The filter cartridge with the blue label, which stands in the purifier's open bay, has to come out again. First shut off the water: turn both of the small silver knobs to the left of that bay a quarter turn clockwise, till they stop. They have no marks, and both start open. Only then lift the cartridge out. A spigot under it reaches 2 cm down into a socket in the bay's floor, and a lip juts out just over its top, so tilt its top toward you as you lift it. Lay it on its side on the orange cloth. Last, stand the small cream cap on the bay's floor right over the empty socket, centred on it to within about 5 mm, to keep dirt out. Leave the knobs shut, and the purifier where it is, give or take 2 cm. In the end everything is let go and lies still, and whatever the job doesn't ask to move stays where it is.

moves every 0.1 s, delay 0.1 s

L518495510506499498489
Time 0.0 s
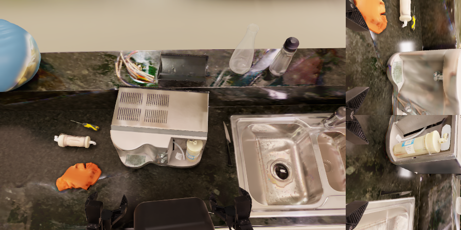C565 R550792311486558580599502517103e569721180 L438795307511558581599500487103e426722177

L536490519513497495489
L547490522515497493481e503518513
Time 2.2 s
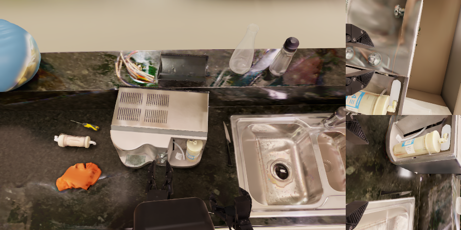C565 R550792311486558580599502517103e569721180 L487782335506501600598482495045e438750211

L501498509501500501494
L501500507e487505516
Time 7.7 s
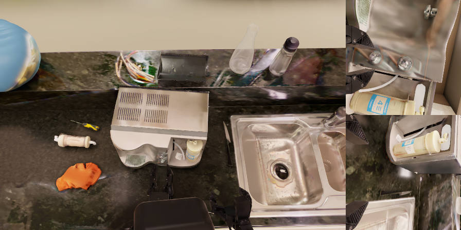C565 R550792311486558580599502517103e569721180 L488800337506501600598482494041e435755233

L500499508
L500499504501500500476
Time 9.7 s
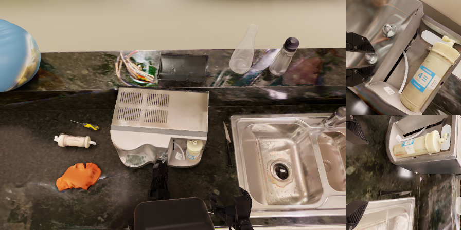C565 R550792311486558580599502517103e569721180 L487800339506500600550587497025e423754236

L505498501502501529490
L506498501502501523490
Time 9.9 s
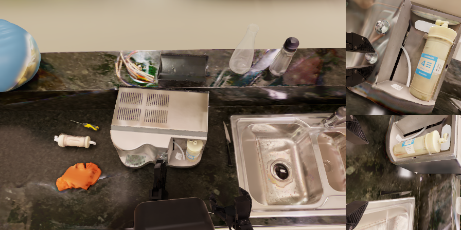C565 R550792311486558580599502517103e569721180 L487800339506500600528596498025e424754238

L506498501501501518490
L506498501500501509490
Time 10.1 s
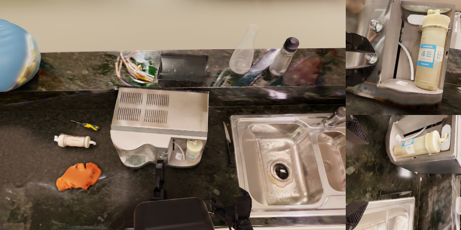C565 R550792311486558580599502517103e569721180 L487800339506500600512599499025e425755239

L505499501
L505499501
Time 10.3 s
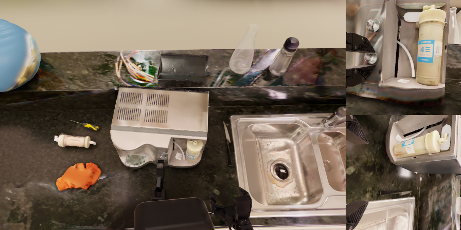C565 R550792311486558580599502517103e569721180 L487800339506500600506600500025e426755240

L505499501
L505499502
L505499501
L505499501
L505499502
L505499500500501499517
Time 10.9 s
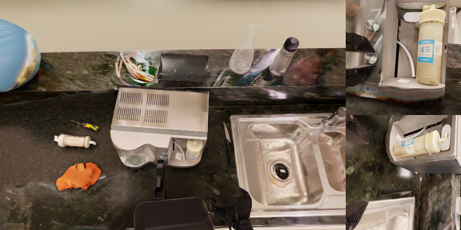C565 R550792311486558580599502517103e569721180 L487800339506500600506600500025e426755240

L505499499500501499517
L502499492500500500516
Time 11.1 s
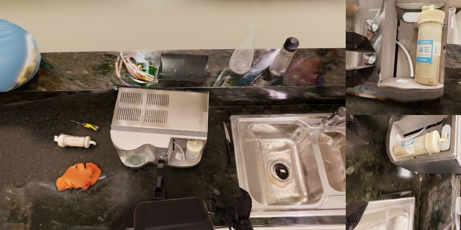C565 R550792311486558580599502517103e569721180 L488800339506500600507600499032e426755240

L500499486500500500508
L503499484499501496505
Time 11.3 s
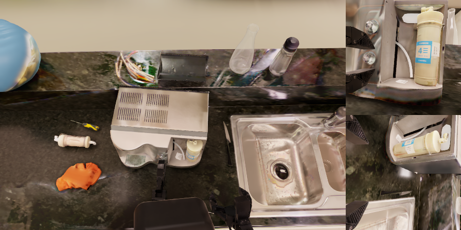C565 R550792311486558580599502517103e569721180 L488799338506500600507600500042e426755240

L505499486498501492500
L511496493495502481508
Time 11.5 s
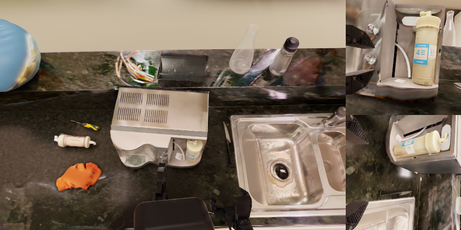C565 R550792311486558580599502517103e569721180 L489799334507500600511599499044e425754238

L516493499494503473507
L517489503494502470511
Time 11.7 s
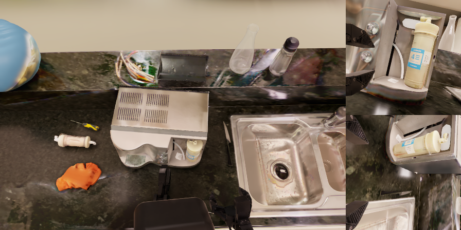C565 R550792311486558580599502517103e569721180 L493798333510504599527596494048e424754236

L517490503493503470508
L518489503494503470511
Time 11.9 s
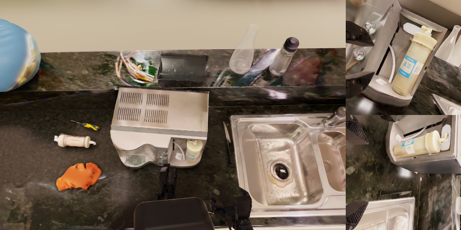C565 R550792311486558580599502517103e569721180 L498796334514506599548587488054e422754235

L517491503494502470508
L517490503494502470511
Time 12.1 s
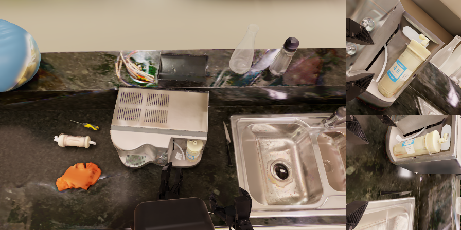C565 R550792311486558580599502517103e569721180 L502794334518508598566573482060e422754234

L518491503494503470508
L519492503493503470511
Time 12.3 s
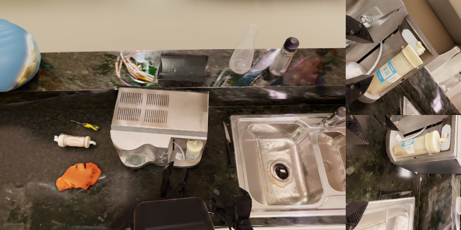C565 R550792311486558580599502517103e569721180 L506792334522508597581555477067e422754234

L519492504493503471508
L519492505494503472510
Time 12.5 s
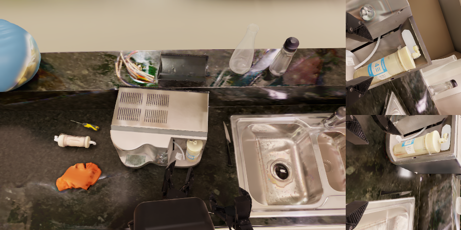C565 R550792311486558580599502517103e569721180 L511790335527508596590534472073e424754234

L518493506494503473507
L515496515496502483500
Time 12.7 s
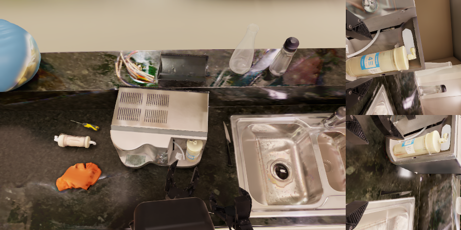C565 R550792311486558580599502517103e569721180 L515788335531507595594513469078e426755235

L512498523499500492500
L507497521500499496500
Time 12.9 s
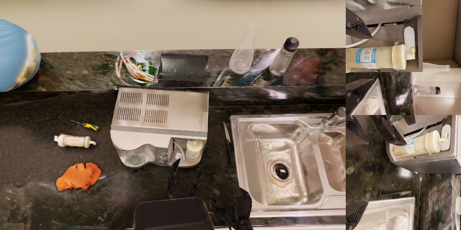C565 R550792311486558580599502517103e569721180 L518788338533506594594502467081e430755236

L505498515
L502499508
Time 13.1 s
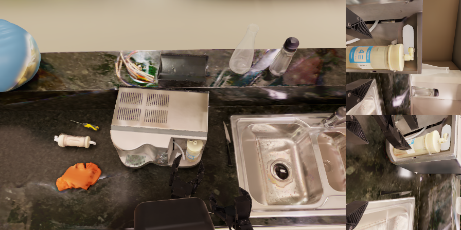C565 R550792311486558580599502517103e569721180 L519788342532505595595500468081e432756238

L500499504e498500507
Le497500505
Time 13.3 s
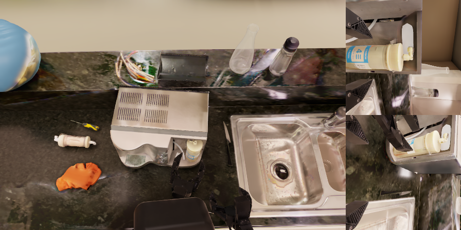C565 R550792311486558580599502517103e569721180 L520787343532505595595500468081e433756240

hold
hold
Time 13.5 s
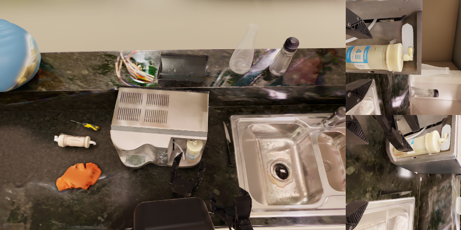C565 R550792311486558580599502517103e569721180 L520787343532505595595500468081e432756240

hold
L501501507
L503500515
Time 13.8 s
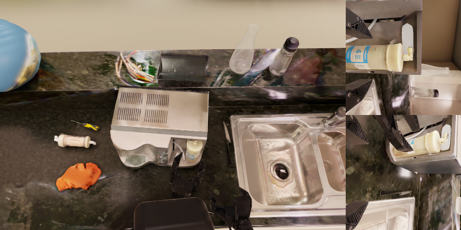C565 R550792311486558580599502517103e569721180 L520788344532505595595500468081e433756241

L504498518
L504497517
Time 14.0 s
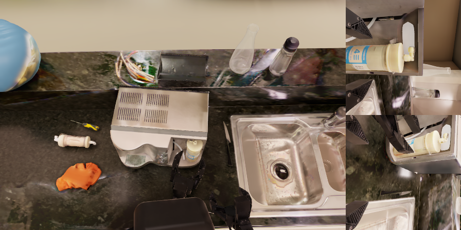C565 R550792311486558580599502517103e569721180 L521788346532506595595500468081e434756242

L503499513500500500494e501499516
L502498510500500500494e499498516
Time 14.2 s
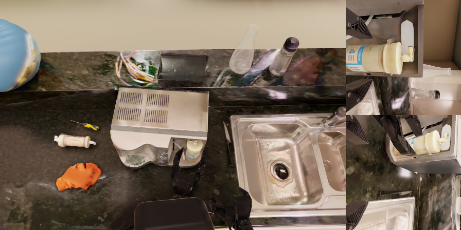C565 R550792311486558580599502517103e569721180 L521788349532506595595500468080e435756245

L502497506501501500492
L501499503501500500494
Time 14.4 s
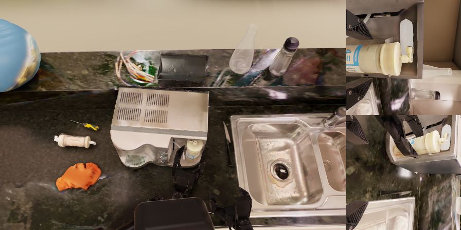C565 R550792311486558580599502517103e569721180 L522788351532505595595500468076e435755247

L501500501500500500461
L502499500500500500463
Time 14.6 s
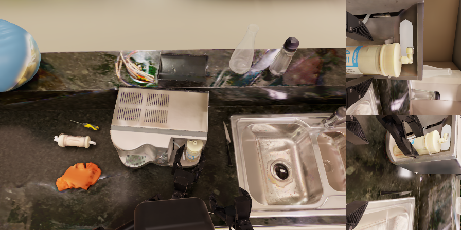C565 R550792311486558580599502517103e569721180 L521788352532505595595500468068e435755248

L502498500500500500473
L501499500500500500480
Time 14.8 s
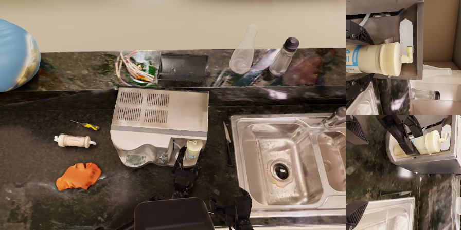C565 R550792311486558580599502517103e569721180 L522788351532505595595500468056e435755248

L501499500500500500480
L501499500500500500480
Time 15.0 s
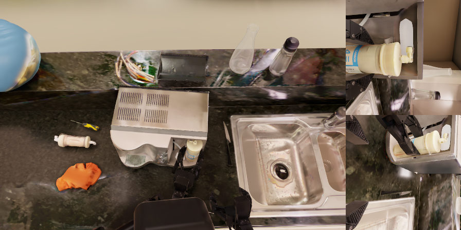C565 R550792311486558580599502517103e569721180 L522788351532505595595500468056e435755248

L501498498503500499490
L500497496505500499490
L501495494506500500490e501499509
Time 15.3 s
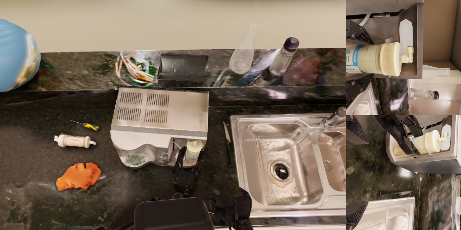C565 R550792311486558580599502517103e569721180 L522788351532503595595500468056e435755248

L501494494507500500490e501499510
L501492495507501500490
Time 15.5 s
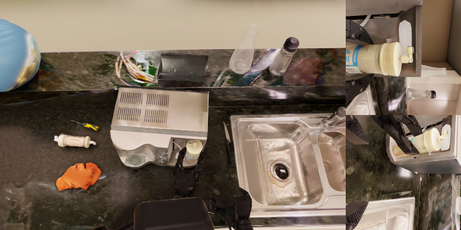C565 R550792311486558580599502517103e569721180 L522787349532499595595502468056e436755249

L500491496506500500490
L501488497505500499490
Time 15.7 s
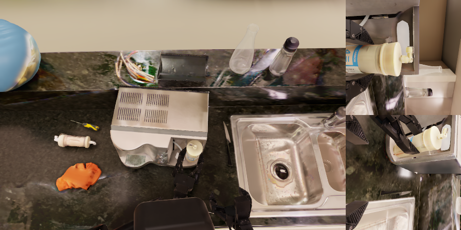C565 R550792311486558580599502517103e569721180 L521786348532495595595503468056e436755250

L501488498504500499490
L500488498504500499490e495499507
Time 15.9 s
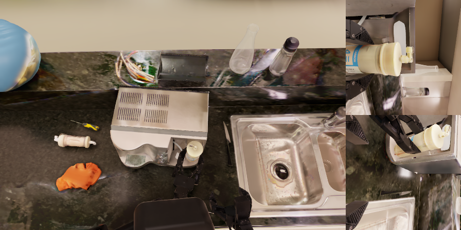C565 R550792311486558580599502517103e569721180 L521784348532492594595504468056e436755251

L500487498503501499490e493498508
L501488498
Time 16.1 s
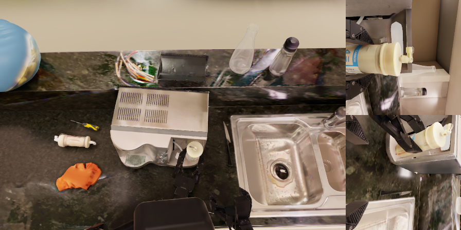C565 R550792311486558580599502517103e569721180 L522782347532490594595504469056e435755251

L500490496
L500493489
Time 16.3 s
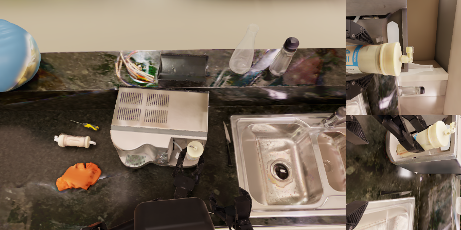C565 R550792311486558580599502517103e569721180 L522780346532489594595504468056e434755252

L501494482
L503496478
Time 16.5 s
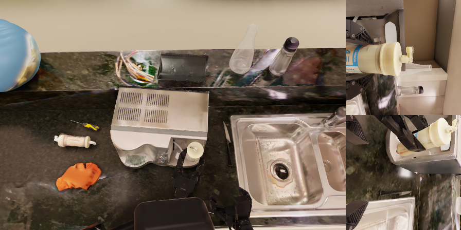C565 R550792311486558580599502517103e569721180 L522779344532489594595504468056e433755251

L504497478
L503498483
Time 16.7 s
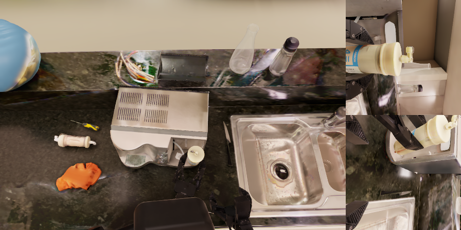C565 R550792311486558580599502517103e569721180 L522778340532489594595504468056e432755249

L502498488
L501498494
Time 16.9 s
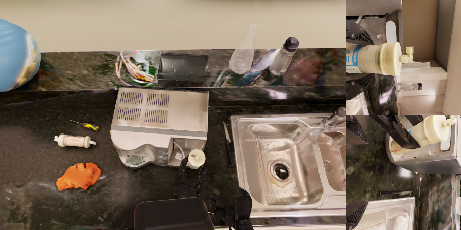C565 R550792311486558580599502517103e569721180 L523778337532489594595504468056e431755247

L500498498e499499504
L500498499e499499505
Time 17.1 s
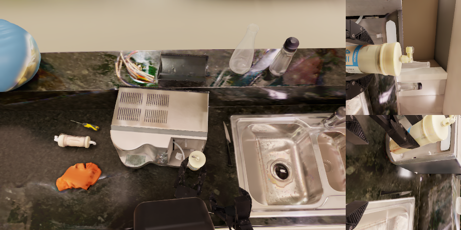C565 R550792311486558580599502517103e569721180 L523778336532489594595504468056e431755247

L500497501
L500498501
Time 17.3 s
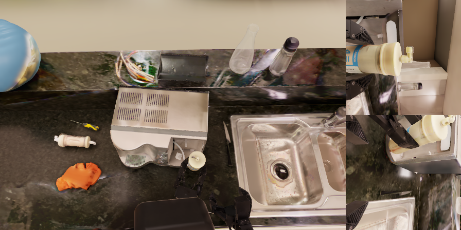C565 R550792311486558580599502517103e569721180 L523778335532489594595504468056e430755248

L500498501
L499498501
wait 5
L494499481499501504490
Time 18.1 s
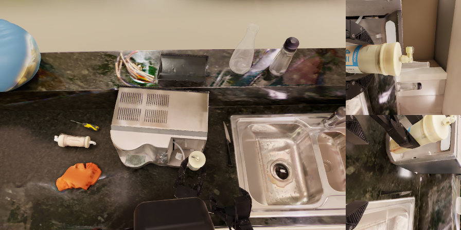C565 R550792311486558580599502517103e569721180 L523778336532489594595504468056e430755247

L488499462498503508490
L482504453497506510490
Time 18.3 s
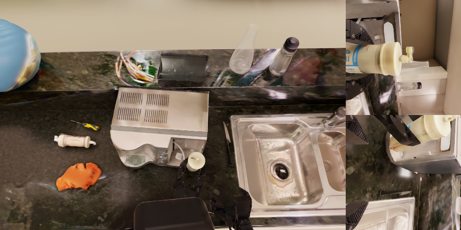C565 R550792311486558580599502517103e569721180 L521777332534490594594508467056e426754246

L477506457496506511490
L461508471495507516490
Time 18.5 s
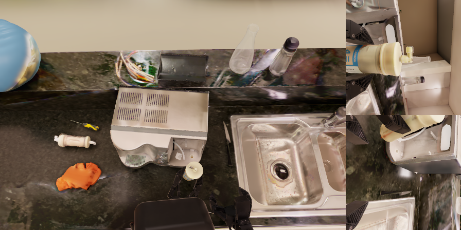C565 R550792311486558580599502517103e569721180 L517777323538494592592514463056e416752242

L450510481494509519490e433466486
L437512491493510522490e430455491
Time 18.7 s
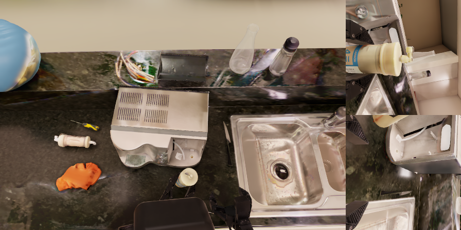C565 R550792311486558580599502517103e569721180 L510779318544503590587524457056e404747239

L433512494493510523490
L431510496494510523490
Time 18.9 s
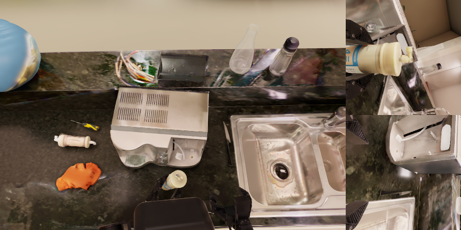C565 R550792311486558580599502517103e569721180 L497781316550515586578535449056e390737238

L432511497494510523490
L432511500495510524490
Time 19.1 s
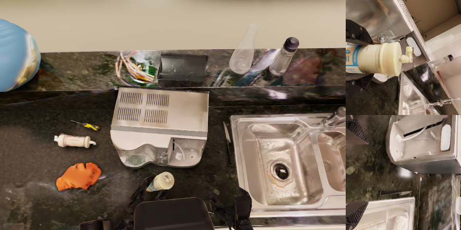C565 R550792311486558580599502517103e569721180 L484784315553527580568544441056e379725239

L432511502495510524490
L432512505495510523490
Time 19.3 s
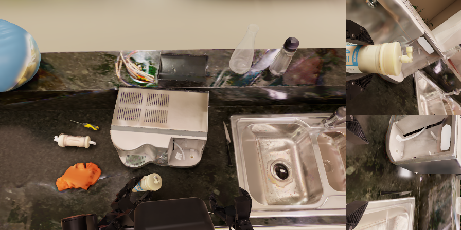C565 R550792311486558580599502517103e569721180 L471786315554539575554551434056e371712241

L431513507495510523490
L431514510495509524490
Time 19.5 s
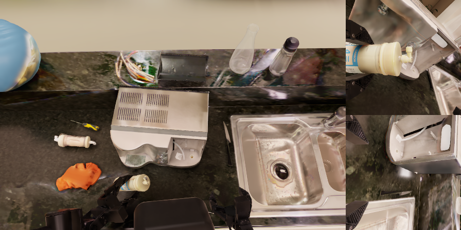C565 R550792311486558580599502517103e569721180 L458789315553551568540556427056e367700242

L431515513495509524490
L432515515495509523490
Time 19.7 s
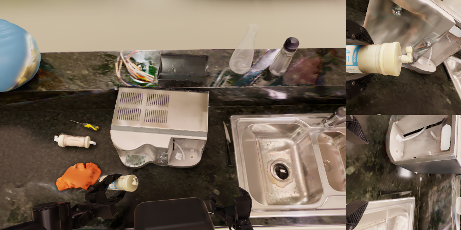C565 R550792311486558580599502517103e569721180 L446793316548562562524558422056e365691242

L431516516495509523490
L431516517496509523490
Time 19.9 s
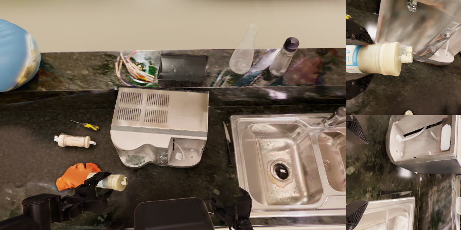C565 R550792311486558580599502517103e569721180 L433796318542572555508557418056e364686242

L432515517496509523490
L439516516495507521490
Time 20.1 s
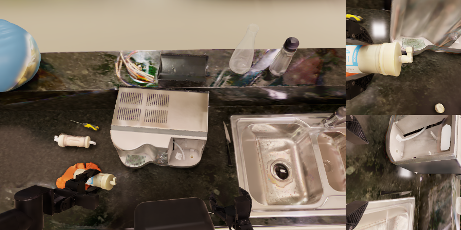C565 R550792311486558580599502517103e569721180 L419800321533581549492554416056e364684243

L445517515495506520490
L467522512495502515490
